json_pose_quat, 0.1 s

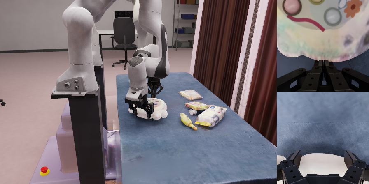R 296 -263 43, 12 18 -98, -85 53 -1, 70. L 392 -60 56, -6 -19 -98, -93 36 -2, 1. Camera 167 -1289 603, 10 92 -38, 99 -11 0
{"right": {"position": [0.296, -0.263, 0.043], "rotation": [0.096, -0.481, 0.870, 0.049], "gripper": 0.070}, "left": {"position": [0.392, -0.060, 0.056], "rotation": [0.077, 0.563, -0.821, 0.063], "gripper": 0.001}}

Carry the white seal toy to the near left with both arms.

{"right": {"position": [0.314, -0.231, 0.082], "rotation": [0.129, -0.486, 0.861, 0.073]}, "left": {"position": [0.368, -0.089, 0.094], "rotation": [0.099, 0.555, -0.824, 0.061], "gripper": 0.000}}
